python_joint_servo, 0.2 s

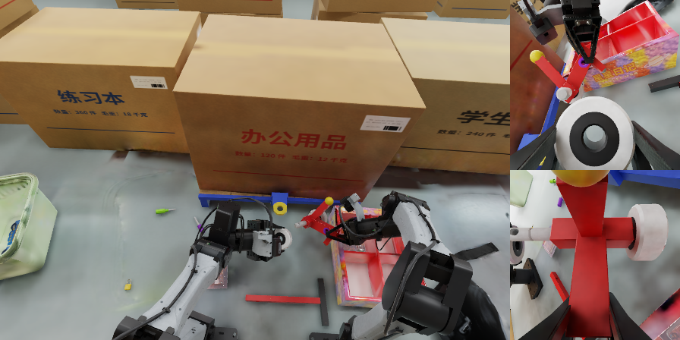R joints -20 97 68 -74 -50 -55, 280 -168 144, 13 77 -63, 52 -59 -62, 28. L joints -15 66 33 -6 54 64, 239 -6 175, 23 -90 -37, -88 -3 -48, 60. Camera -57 55 863, 62 2 -79, 5 -100 1
right.servo_j([-0.355, 1.690, 1.179, -1.298, -0.870, -0.963])
right.gripper.move(0.028)
left.servo_j([-0.263, 1.148, 0.574, -0.099, 0.940, 1.111])
left.gripper.move(0.060)

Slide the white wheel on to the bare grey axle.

right.gripper.move(0.000)
left.servo_j([-0.274, 1.187, 0.615, 0.038, 1.027, 1.163])
left.gripper.move(0.019)
